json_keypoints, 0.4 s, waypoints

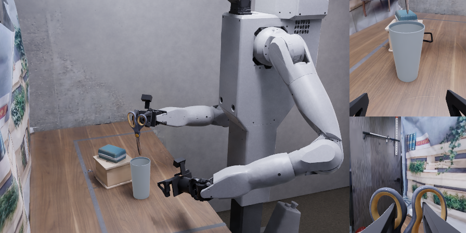R 546 -11 368, 56 76 32, 81 -59 0, 32. L 467 162 152, 39 -90 -22, -92 -39 0, 89. Base. Head 0 55. Camera 889 1486 936, -30 -89 -34, -95 32 0
{"right": {"points": [478.4, -102.7, 330.3, 524.8, 4.5, 368.1, 566.8, -26.4, 368.2]}, "left": {"points": [420.5, 268.9, 178.8, 416.6, 140.0, 151.7, 516.9, 183.0, 152.2]}, "base": [0.0, 0.0, 0.000], "head": [0.000, 0.956]}

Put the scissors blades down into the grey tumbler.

{"right": {"points": [469.8, -110.1, 243.4, 529.4, -12.7, 281.6, 545.4, -24.6, 281.8]}, "left": {"points": [420.6, 269.0, 178.8, 416.2, 139.9, 151.7, 517.3, 183.1, 152.3]}, "base": [0.0, 0.0, -0.001]}
